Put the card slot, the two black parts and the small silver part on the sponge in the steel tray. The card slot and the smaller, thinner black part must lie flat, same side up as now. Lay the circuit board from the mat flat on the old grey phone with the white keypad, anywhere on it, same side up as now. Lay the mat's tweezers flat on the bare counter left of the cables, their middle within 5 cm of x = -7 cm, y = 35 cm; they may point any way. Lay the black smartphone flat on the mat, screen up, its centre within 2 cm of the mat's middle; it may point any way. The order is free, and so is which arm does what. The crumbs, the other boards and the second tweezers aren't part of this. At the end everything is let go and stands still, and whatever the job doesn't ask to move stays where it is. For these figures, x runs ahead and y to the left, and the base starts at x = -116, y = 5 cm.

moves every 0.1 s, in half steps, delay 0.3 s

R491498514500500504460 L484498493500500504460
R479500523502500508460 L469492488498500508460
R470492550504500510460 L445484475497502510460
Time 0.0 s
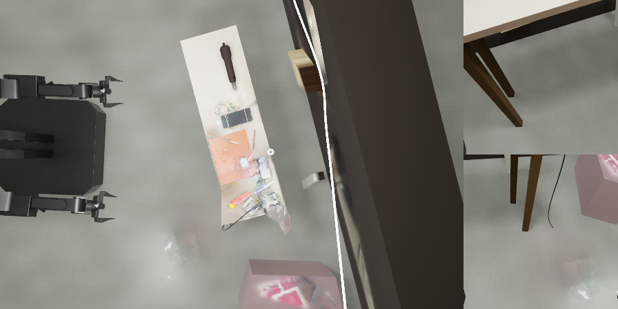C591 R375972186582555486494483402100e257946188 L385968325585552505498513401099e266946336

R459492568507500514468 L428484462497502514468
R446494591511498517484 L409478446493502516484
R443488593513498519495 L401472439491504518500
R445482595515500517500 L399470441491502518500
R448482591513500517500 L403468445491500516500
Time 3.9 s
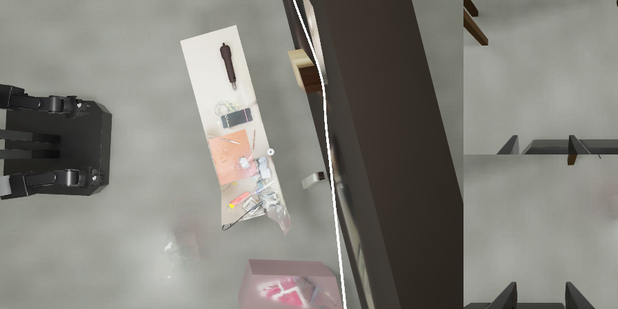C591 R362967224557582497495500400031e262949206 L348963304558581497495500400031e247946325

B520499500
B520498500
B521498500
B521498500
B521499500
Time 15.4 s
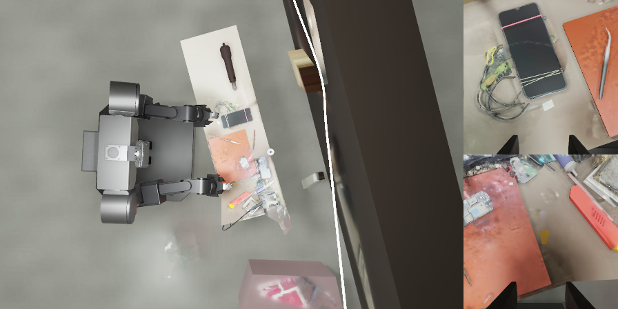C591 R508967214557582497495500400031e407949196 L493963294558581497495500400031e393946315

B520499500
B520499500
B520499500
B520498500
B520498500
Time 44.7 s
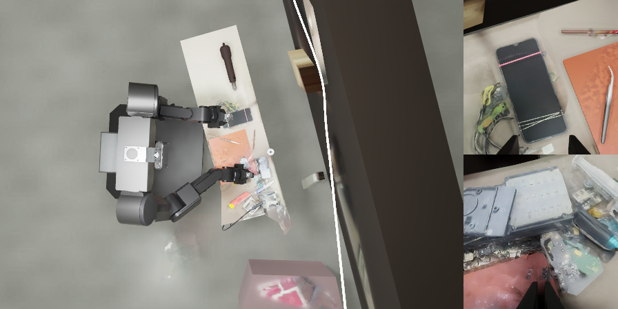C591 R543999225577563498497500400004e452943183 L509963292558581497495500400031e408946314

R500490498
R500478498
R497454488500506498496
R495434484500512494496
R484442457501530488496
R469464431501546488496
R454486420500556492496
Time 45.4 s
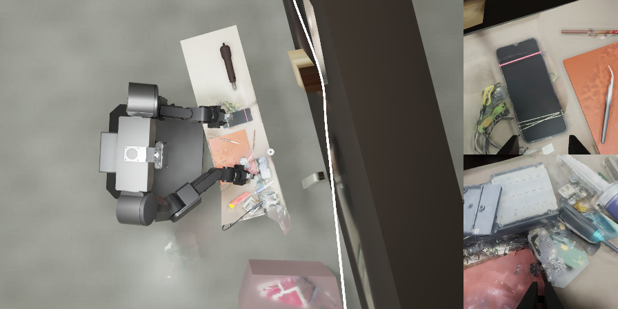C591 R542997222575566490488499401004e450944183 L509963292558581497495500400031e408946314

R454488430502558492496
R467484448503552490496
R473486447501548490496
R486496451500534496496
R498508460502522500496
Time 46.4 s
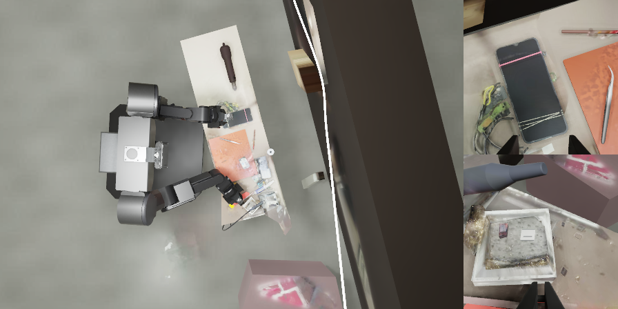C591 R531995187555558440427498432004e441947192 L509963293558581497495500400031e408946314

R514486507
R514484507
R514486507
R514484507
R510488505
R504494506
R502498504
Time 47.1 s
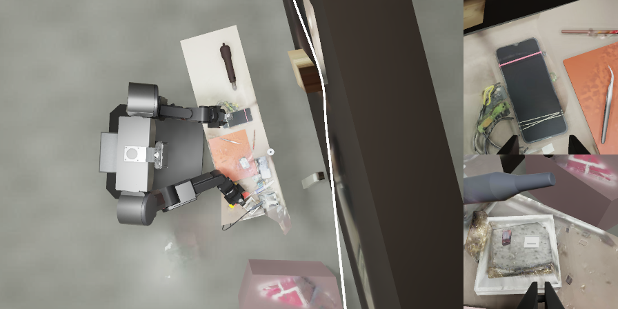C591 R532994187555558440427499432004e443947192 L509963293558581497495500400031e408946314

R500498504
hold
hold
hold
R510504492
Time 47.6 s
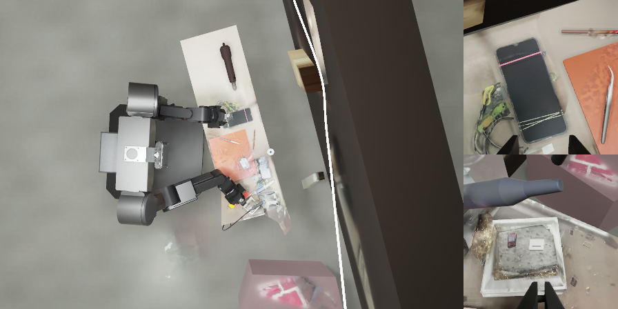C591 R533994187556558440427499432004e444947192 L509963293558581497495500400031e408946314

R517510483
R521514475
R519518471
R511522471
R507520474
R501518478
R499518480
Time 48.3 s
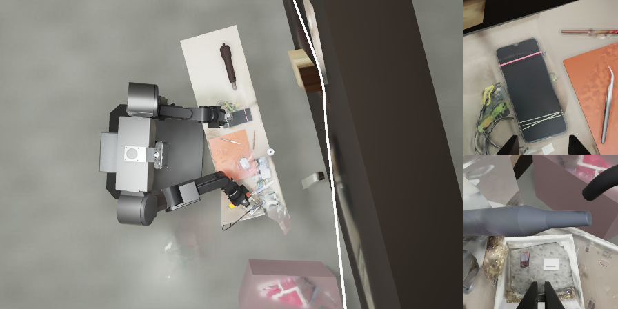C591 R539995185558557441428502431004e446946192 L509963293558581497495500400031e408946314

R499514482
R499512482
R499508486
R497508486
R495508488
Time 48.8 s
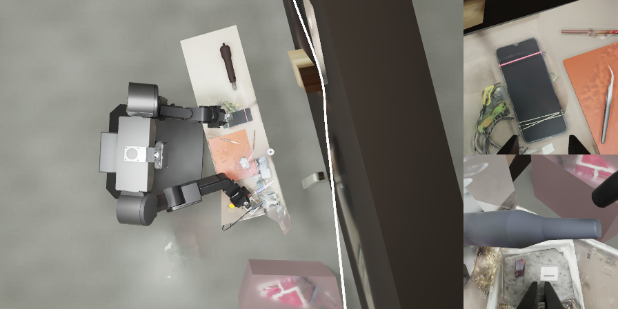C591 R540997184557557441428501431004e448946191 L509963293558581497495500400031e408946314

R495508488e505496486
R498504490e505496488
R503496490
R499498486498500500514
R498502492500500500509
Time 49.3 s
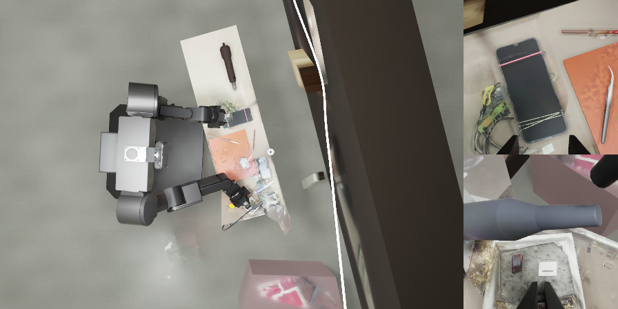C591 R539998184556558442427502432004e448945191 L509963293558581497495500400031e408946314

R498502496500500500506
hold
hold
hold
hold
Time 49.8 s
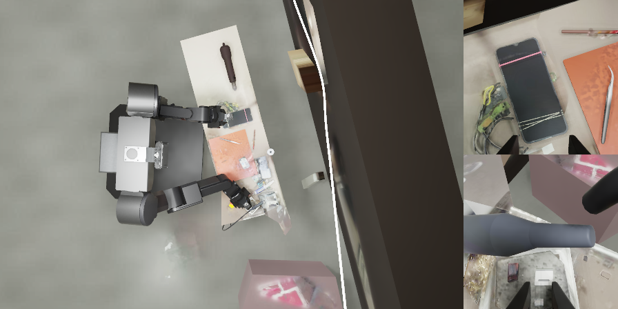C591 R539998182557557441427501431013e449945190 L509963293558581497495500400031e408946314

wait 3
R498496502
R494494506
R490492508
R491488512
R481480523500500498512
R467476530498500500512
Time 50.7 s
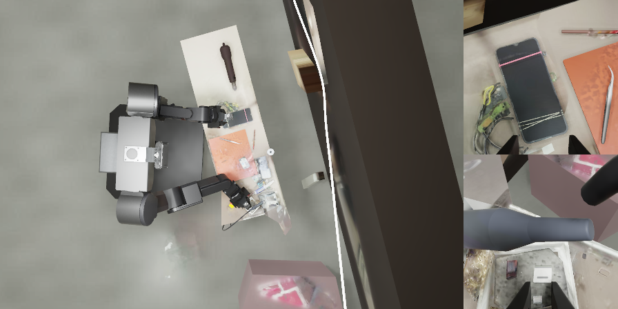C591 R539998183556558441427500432013e448945190 L509963293558581497495500400031e408946314

R465478558502484502508
R472476582504468500500
R496480584502446500500
R520490583504428502500
R530490573500422502500
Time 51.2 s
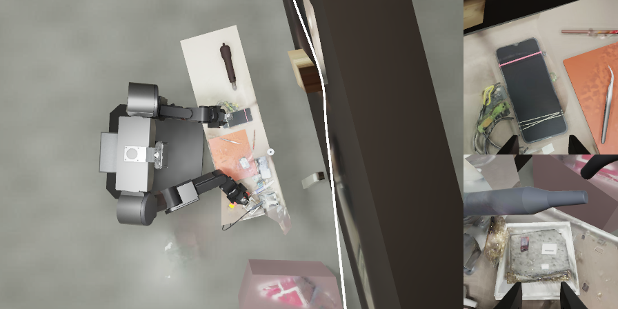C591 R534992193561559446434500425025e445945187 L509963293558581497495500400031e408946314

R532488571498424502500
R538484574500428502500
R548476570500434500500
R541492554500446498500
R532516540498458502500
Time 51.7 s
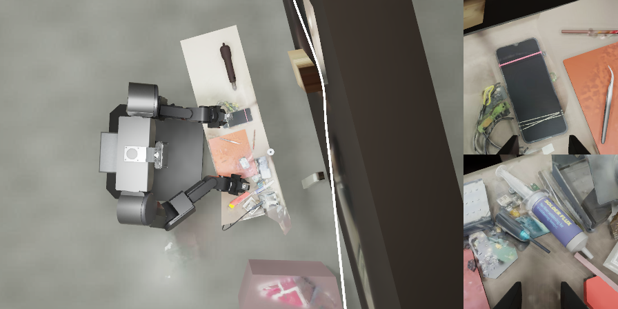C591 R539993214577564498498500400025e447941171 L509963293558581497495500400031e408946314

R517542515494478504500
R512544495494494502500
R504538498
R502526506
R507510518
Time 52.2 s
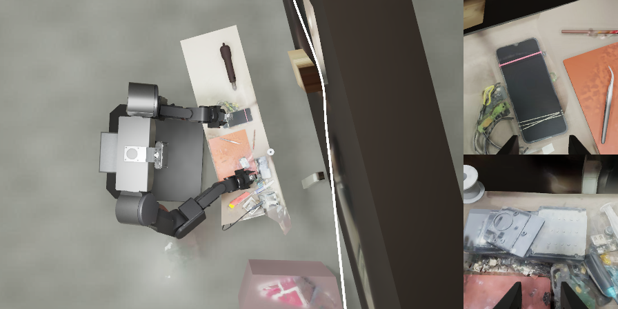C591 R546995223574563523530500405025e457935166 L509963293558581497495500400031e408946314

R507504524
R507500524
R505498522
R505496520
R505494522
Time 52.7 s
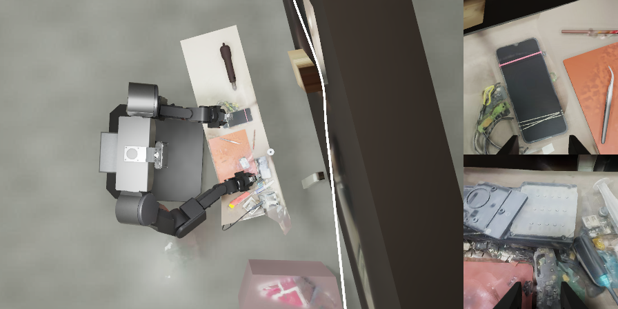C591 R546999222573565522530498405025e458935167 L509963293558581497495500400031e408946314

R505496522
R505494522
R503496518
R502496508
hold
hold
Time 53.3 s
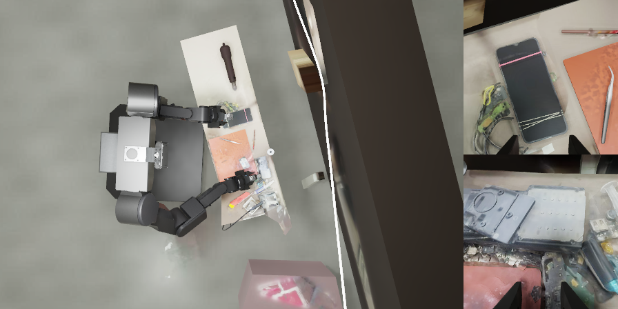C591 R546999224573564523530500405025e459936168 L509963293558581497495500400031e408946314

hold
R500502502
R502506502
R500510502
R500512500
R498510500
R498508498
R500504500
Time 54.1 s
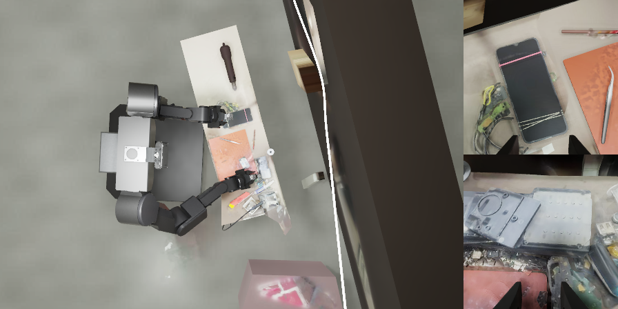C591 R547999225573564523530500405025e459936169 L509963293558581497495500400031e408946314

R498506500
R498506498500500502475
R498506498500500502475
R498504496500500500489
R498504496500500500495
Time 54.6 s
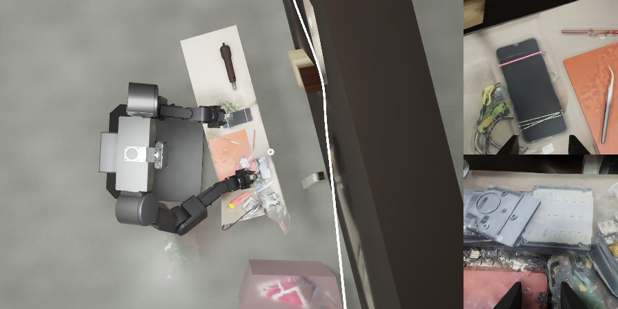C591 R547999225573564524531500405012e459936169 L509963293558581497495500400031e408946314

R498504496498500500495
R498504494498500502495
R498504496
R500502496
R498504496
R498504496
R498502496
R498504496
R500502496
R500502496
R500490496
R500478496
R494454490502510496495
R487438477502518494495
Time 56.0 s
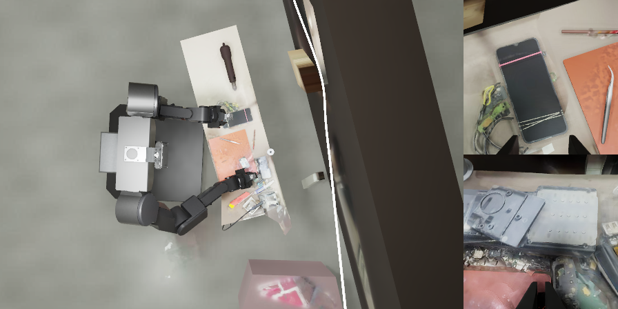C591 R547999225573565524531500405005e459936169 L509963293558581497495500400031e408946314

R468446458503534490495
R453470436505552490495
R438490431506560494495
R445486433506564492495
R456480458507556488495
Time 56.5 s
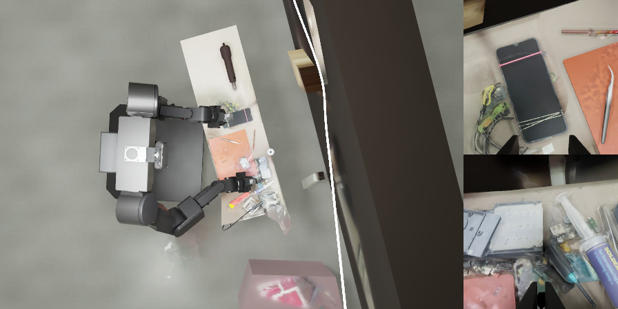C591 R543994212578563500503497400005e453938169 L509963293558581497495500400031e408946314

R462480464505548490495
R480492461506538494496
R500498462504528494496e484512535
R511502475502516496496e497506524
R513510485502506500496
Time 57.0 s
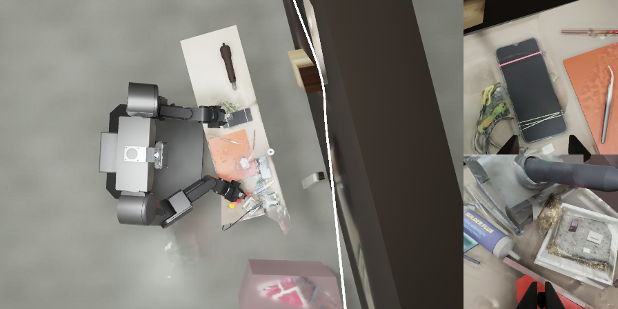C591 R534992195573558463455498411005e441944176 L509963293558581497495500400031e408946314

R510504492
R510492496
R510486498
R510486498
R508486498
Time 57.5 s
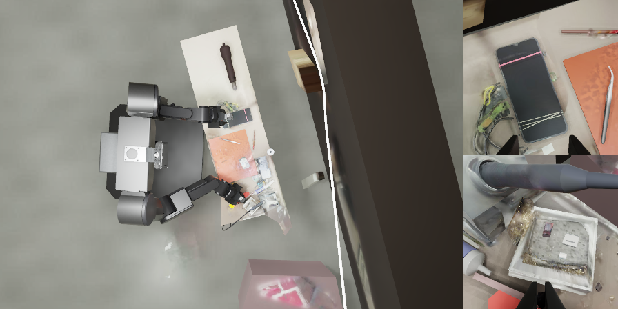C591 R534995191570558458450499414005e440945179 L509963293558581497495500400031e408946314

R510486498
R508488500
R506492500
R502496500
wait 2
R512502493
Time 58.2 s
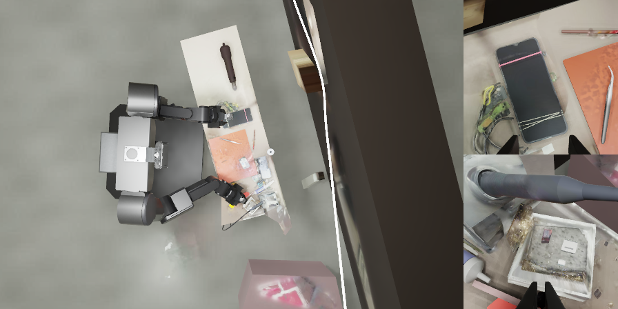C591 R535994191570558458449499414005e441945179 L509963293558581497495500400031e408946314

R523508487
R531510480
R527518477
R515524481
R509522488
R504520494
R504518498
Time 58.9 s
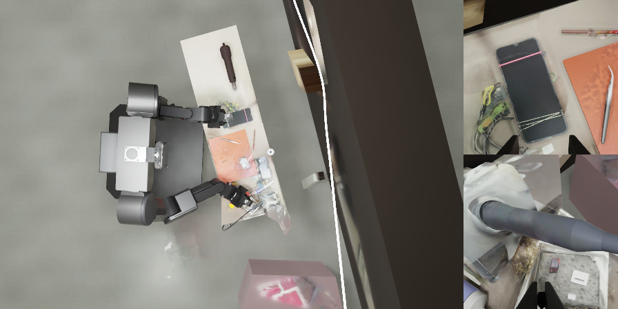C591 R542994188571557459450501414005e445944179 L509963293558581497495500400031e408946314

R502514502
R500512502
R498510504
R498510504
R498506506
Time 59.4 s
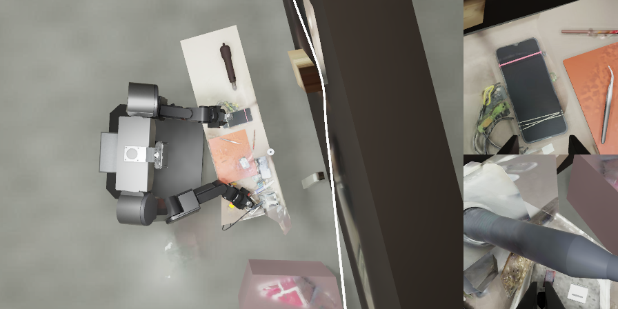C591 R544997186571557458449500414005e447944179 L509963293558581497495500400031e408946314

R498506506
R498506506
R498506506
R498504504500500500514
R498502502500500500509
R498502502500500500506
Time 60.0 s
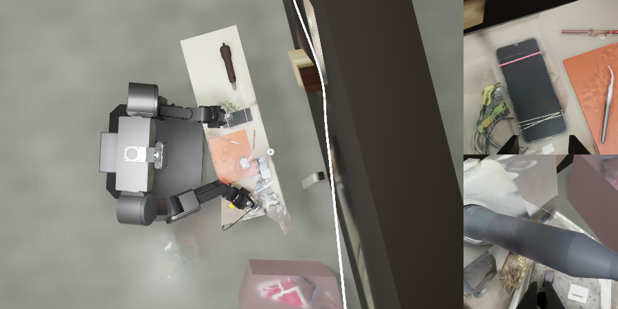C591 R544997186571557458449500414005e447944179 L509963293558581497495500400031e408946314

hold
hold
hold
hold
hold
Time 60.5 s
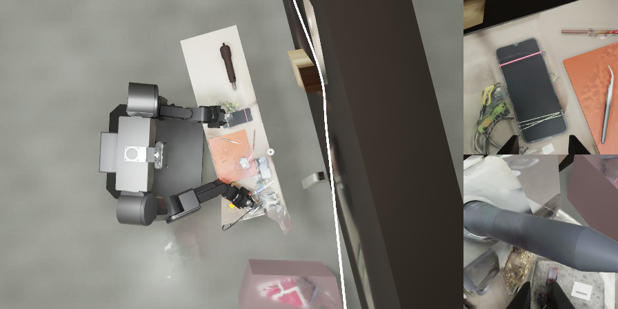C591 R544997186571557458449500414014e447944180 L509963293558581497495500400031e408946314

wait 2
R494500502
R492496502
R490490506
R486488509
R477480517
R465478524
R452474542502490502540
R447470555502482506540
R462474574507460514540
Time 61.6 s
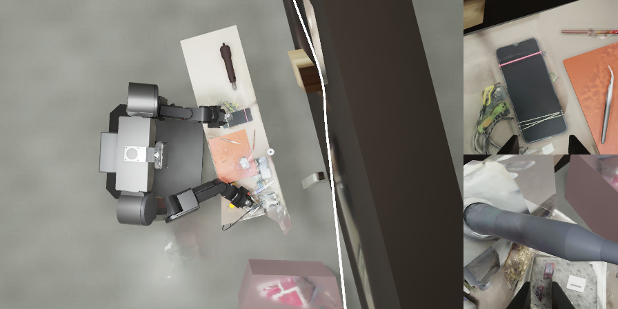C591 R541995188570558457448500415014e445944179 L509963293558581497495500400031e408946314

R480484579509442522535
R490482575503436522523
R498480582501434524509
R508472588499434522500
R508474584497438520500e565470479
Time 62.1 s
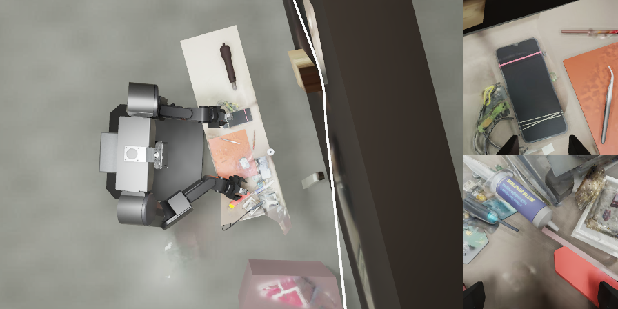C591 R530995210566574488482500402081e444942173 L509963293558581497495500400031e408946314

R502484572493446520500e560474493
R497492562491452520500
R507502554491462514500
R514518535490472508500
R507530526494484508500
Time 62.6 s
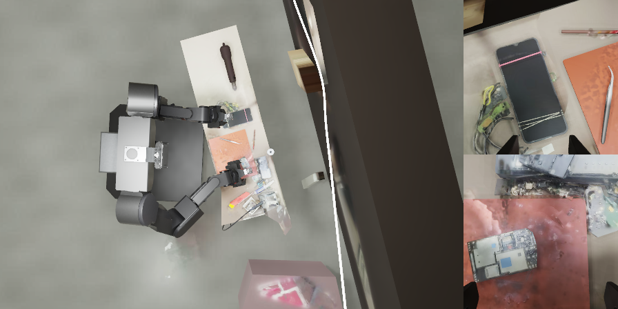C591 R529991234544588519536502407082e457936168 L509963292558581497495500400031e408946314

R507530512496494504500
R506524502
R506518498
R506510502
R506506504
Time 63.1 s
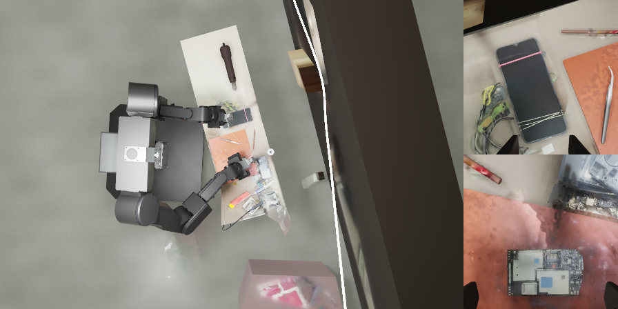C591 R531996239537590521548500412082e465933171 L509963292558581497495500400031e408946314

R504500504
hold
hold
hold
hold
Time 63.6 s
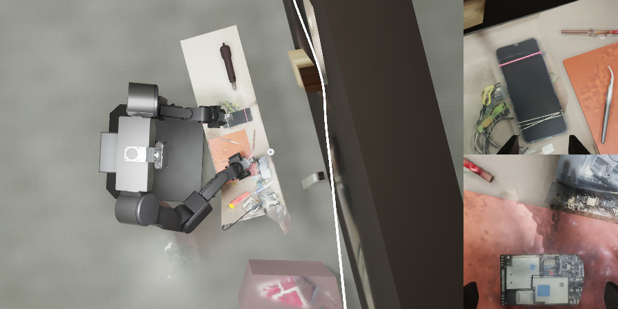C591 R532998239537591520548500412082e466934172 L509963292558581497495500400031e408946314

hold
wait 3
R504506500
R508512502
R506514502
R504514504
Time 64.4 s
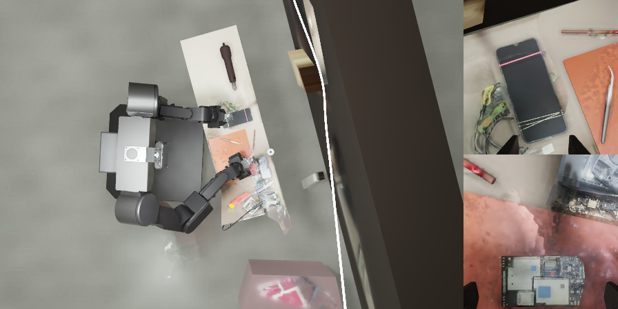C591 R532998239538590521548500413082e467933173 L509963292558581497495500400031e408946314

R504514504
R504510502
R502510500
R502510502
R500510502
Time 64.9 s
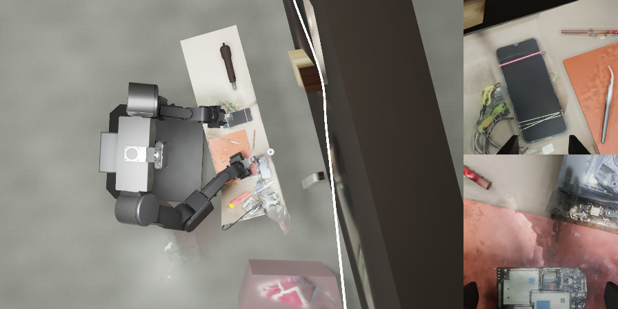C591 R534999240537590521548500412082e467933174 L509963292558581497495500400031e408946314

R500508502
R500504502
R500504502
R498504502500500500467
R498504502500500500467
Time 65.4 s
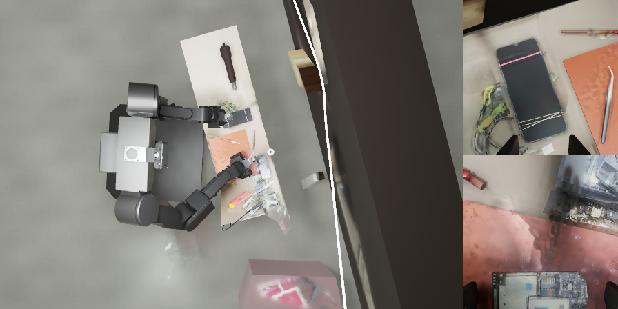C591 R534999240538590521548500412082e468933175 L509963292558581497495500400031e408946314

R498504498498502500480
R498504496498502500489
R498504498500500502489
R498504498500500502489
R500502496
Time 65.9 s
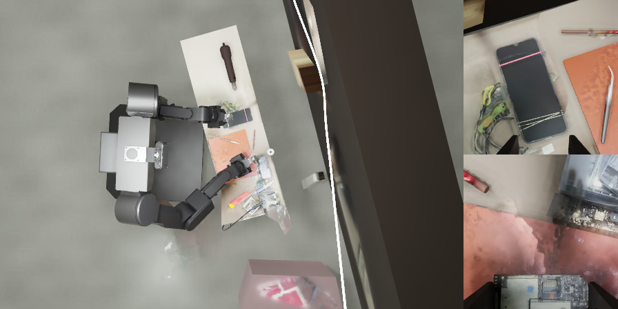C591 R534999241538590521548500412060e468933175 L509963292558581497495500400031e408946314

R498502496
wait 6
R500488498
R500476498
R512452499500502498490
R526432501502506496490
R572436494504516492490
R611452484501526490490
R613472484502530496490
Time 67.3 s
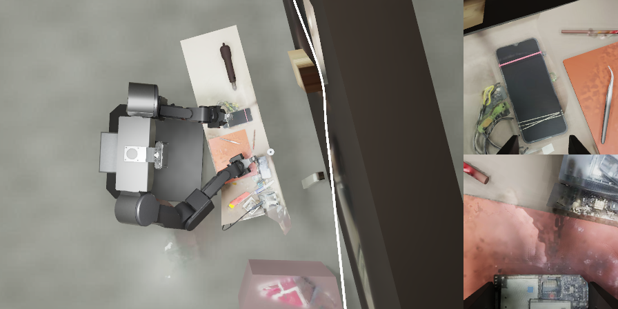C591 R533998240534592518546501411060e470933177 L509963292558581497495500400031e408946314

R592488497502526500490
R566502497500520500490
R552508491500516500490
R530512494500510500490
R518512499
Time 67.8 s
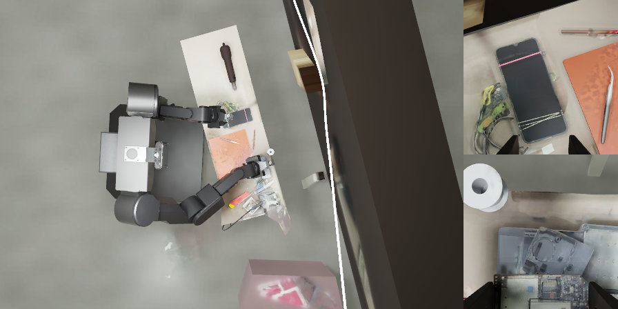C591 R556993237541591510526500403060e478929183 L509963292558581497495500400031e408946314

R510508505
R510502507
R508500508
R504502506
R500502504
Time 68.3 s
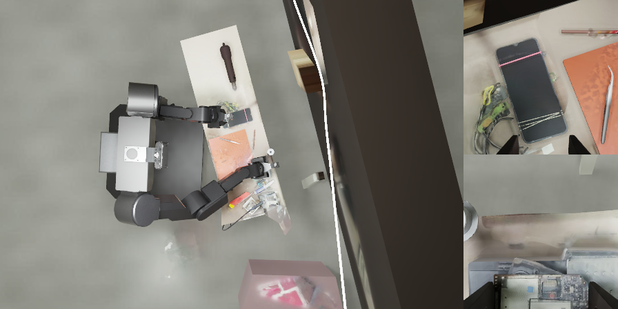C591 R559997235541591508521499402060e482927188 L509963292558581497495500400031e408946314

hold
hold
hold
R500500504502500500514
R500500502502500500511
R498500502500500500508
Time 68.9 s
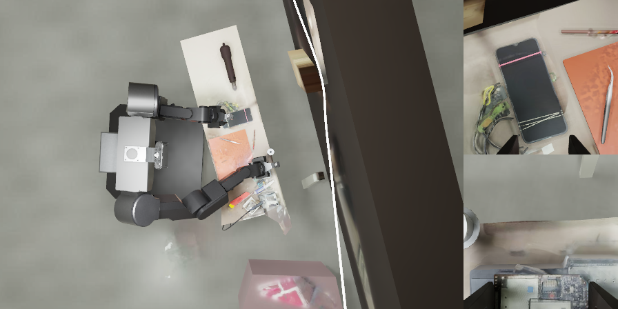C591 R560997235542590508521499402060e482927188 L509963292558581497495500400031e408946314

R502494506
R502494508
R502494506
R500496506
R500496502
R500498502
hold
R500496500 L499514488500502504500
R500492500 L497526476500506508500
R500486500 L494548456501510512500
R498484498 L491564442501514514500
R495472490 L492576426499516516500
